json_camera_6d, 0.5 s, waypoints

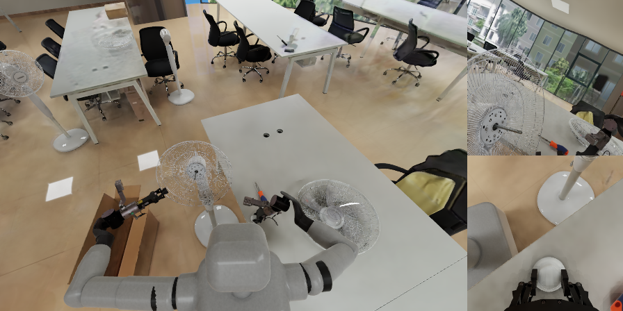R 129 362 1212, -39 50 77, 26 -75 61, 33. L -351 182 1049, 82 -45 35, 49 23 -84, 22. Camera 1189, -3 -65 -76
{"right": {"position": [0.129, 0.362, 1.212], "rotation": [-0.880, -0.446, -0.163, 0.265, -0.746, 0.612], "gripper": 0.033}, "left": {"position": [-0.351, 0.182, 1.049], "rotation": [-0.302, -0.859, -0.413, 0.487, 0.233, -0.842], "gripper": 0.022}}

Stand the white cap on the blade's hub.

{"right": {"position": [0.197, 0.314, 1.163], "rotation": [-0.866, -0.488, -0.114, 0.319, -0.713, 0.624], "gripper": 0.021}, "left": {"position": [-0.351, 0.182, 1.049], "rotation": [-0.301, -0.860, -0.412, 0.486, 0.233, -0.842], "gripper": 0.024}}
